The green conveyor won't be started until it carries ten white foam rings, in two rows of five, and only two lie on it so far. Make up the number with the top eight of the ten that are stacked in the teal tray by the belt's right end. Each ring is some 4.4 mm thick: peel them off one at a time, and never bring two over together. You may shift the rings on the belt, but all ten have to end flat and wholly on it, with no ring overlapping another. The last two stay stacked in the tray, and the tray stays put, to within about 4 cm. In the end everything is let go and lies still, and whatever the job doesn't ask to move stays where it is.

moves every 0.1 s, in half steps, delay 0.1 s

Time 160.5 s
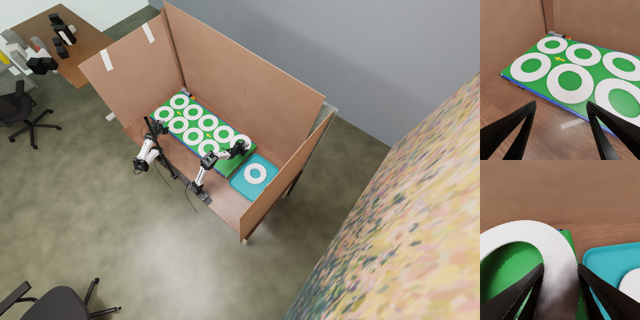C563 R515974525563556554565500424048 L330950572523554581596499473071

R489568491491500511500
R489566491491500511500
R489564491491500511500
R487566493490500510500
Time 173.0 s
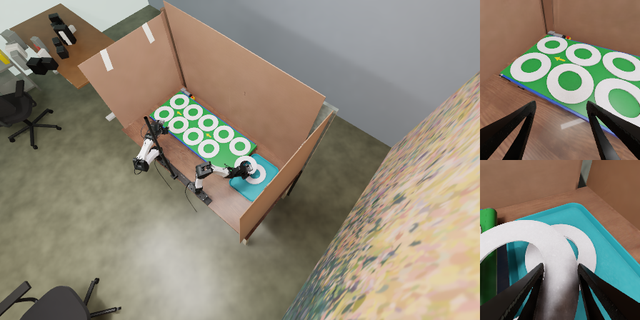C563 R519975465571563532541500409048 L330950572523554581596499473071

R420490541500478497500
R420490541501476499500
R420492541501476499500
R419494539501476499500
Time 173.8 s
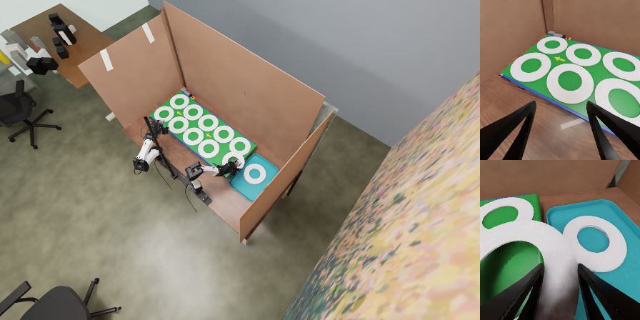C563 R495973477564562546559500419048 L330950572523554581596499473071

R424512534500484500500
R446508522500490500500
R462516512
R472524505
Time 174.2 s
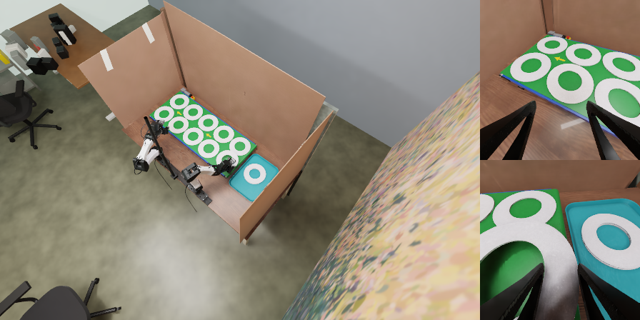C563 R484975483559562552566500425048 L330950572523554581596499473072

R472528502
R475530499
R483524497
R489526494
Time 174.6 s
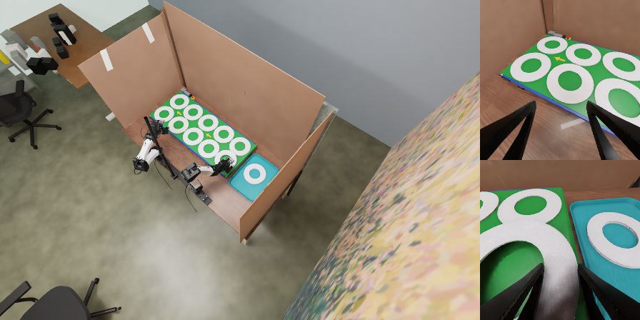C563 R480977485559560553567500426048 L330950572523554581596499473072

R495528491
R492536491496502504500
R490538490494502506500
R490538490494500506500
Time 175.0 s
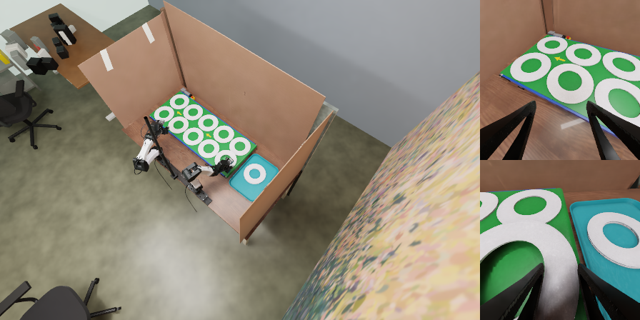C563 R480978486561559553566500425048 L330950572523554581596499473072

R492536491494500506500
R490532493494500506500
R490528493494500506500
R492522491
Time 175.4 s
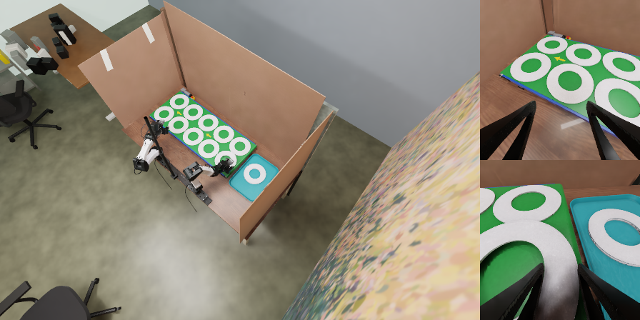C563 R480981485560560553566500425048 L330950572523554581596499473072

R490520493
R490520493
R492520491
R494518494
R497510497
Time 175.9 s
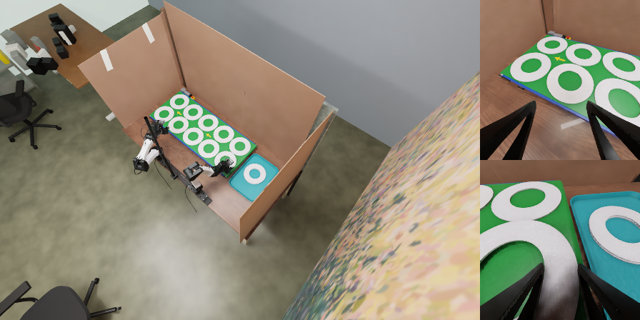C563 R479982485559561552566500425048 L330950572523554581596499473072

R499504499
hold
hold
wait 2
R500478500500500500524
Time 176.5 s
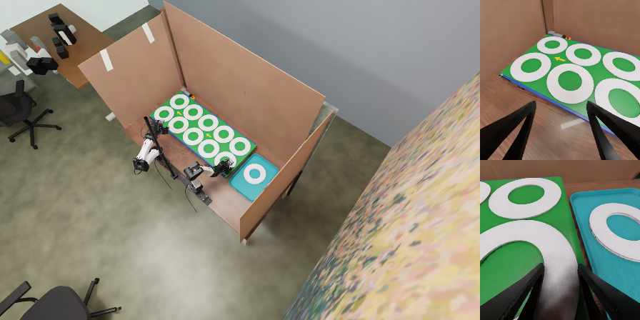C563 R479983484559562552566500425048 L330950572523554581596499473072

R500456500500500500524
R506424503504500496512
R517398512509500489500
R500394508512498486500
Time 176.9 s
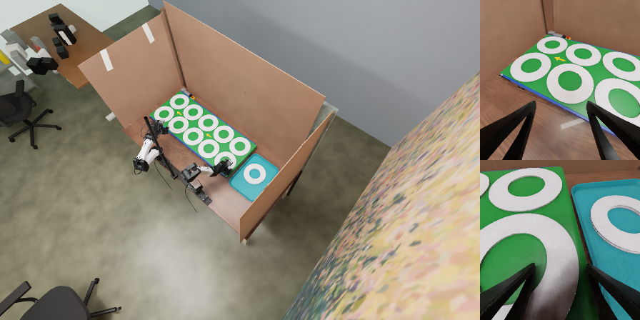C563 R476983482555567549566500425071 L330950572523554581596499473072

R475404499510496487500
R455414493512494489500
R448422489512494489500
R440436483509492492500
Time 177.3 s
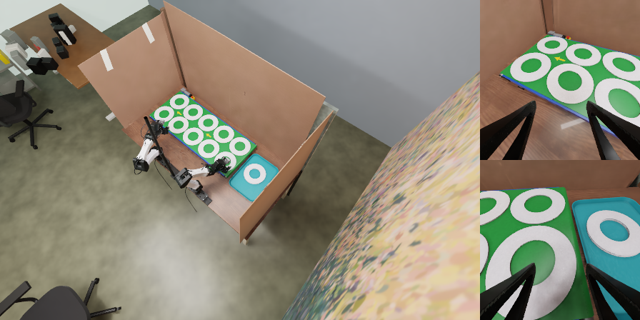C563 R471969481558563553568499427071 L330950572523554581596499473072

R434446480509492495500
R435446482509492495500
R434444483509490495500
R434446483509492495500
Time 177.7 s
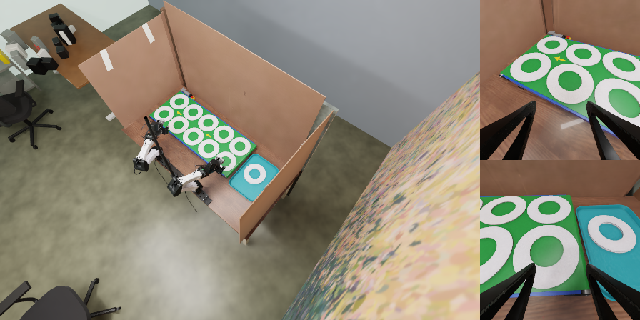C563 R460960478557560556571499430071 L330950572523554581596499473072

R437440483511492495500
R440434483511496495500
R444428482510500493500
R469430491511502492500
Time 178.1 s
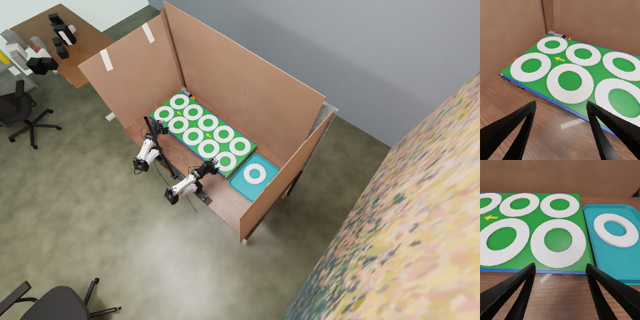C563 R447956474553560560576499435071 L330950572523554581596499473072

R494444494511508492500
R506466494509508497500
R504472496507506499500
R503470497509504497500
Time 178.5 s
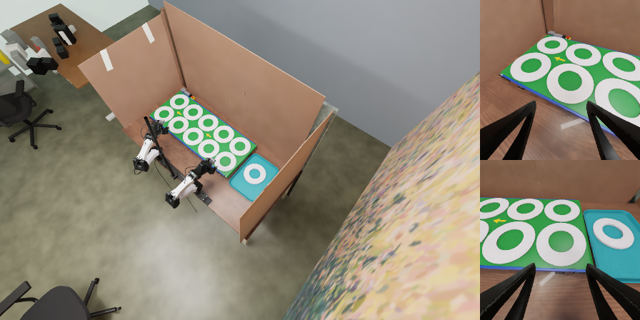C563 R445952473554557562576498435071 L330950572523554581596499473072

R501470499509504497500
R503474500506504497500
R503484500
R501494499
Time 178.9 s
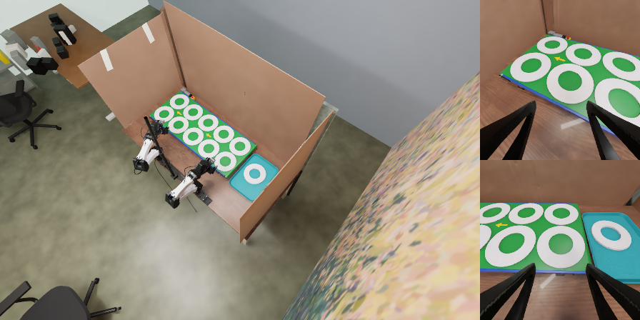C563 R445948473556555562575499433071 L330950572523554581596499473072

hold
hold
hold
hold
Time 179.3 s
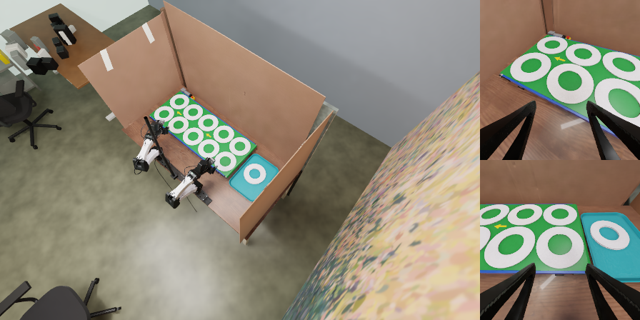C563 R445948473557555562574500433071 L330950572523554581596499473072

hold
hold
hold
hold
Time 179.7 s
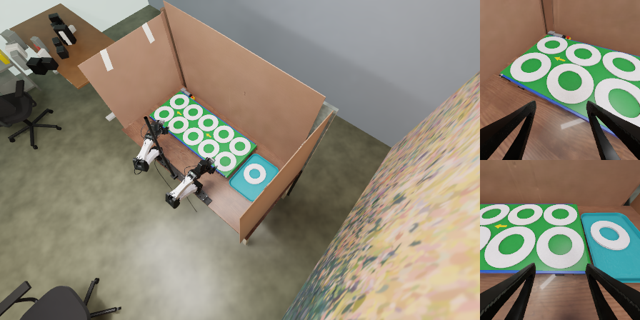C563 R445948473557554562574499433071 L330950572523554581596499473072

hold
hold
hold
hold
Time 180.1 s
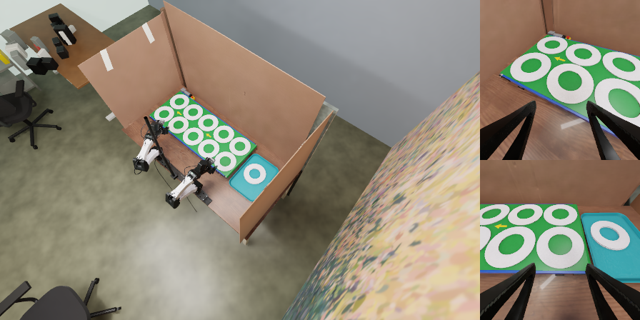C563 R445948473557554562574499433071 L330950572523554581596499473072

hold
hold
hold
hold
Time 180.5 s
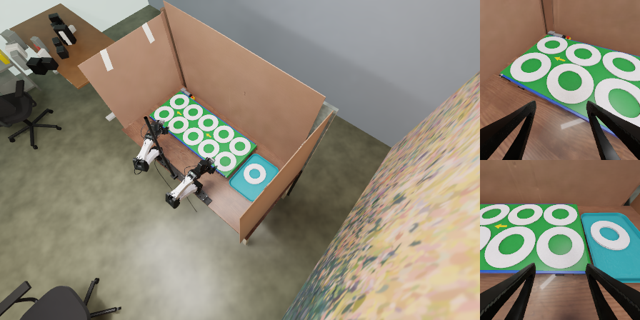C563 R445948473557554562574499433071 L330950572523554581596499473072

done
